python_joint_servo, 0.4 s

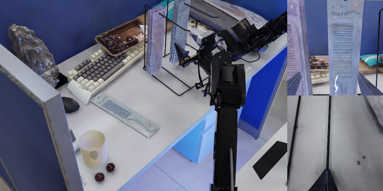R joints 4 103 49 5 -4 13, 420 -257 12, 61 10 -78, -5 -98 -17, 4. L joints -51 146 93 78 -45 21, 479 -94 160, 97 -6 25, -5 -100 -2, 87. Camera -135 694 843, 52 -49 -70, -69 -73 0
right.servo_j([0.065, 1.792, 0.848, 0.093, -0.067, 0.220])
right.gripper.move(0.004)
left.servo_j([-0.896, 2.547, 1.616, 1.358, -0.787, 0.364])
left.gripper.move(0.087)

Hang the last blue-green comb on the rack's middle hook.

right.gripper.move(0.000)
left.servo_j([-0.836, 2.237, 1.295, 0.996, -0.803, 0.064])
left.gripper.move(0.088)
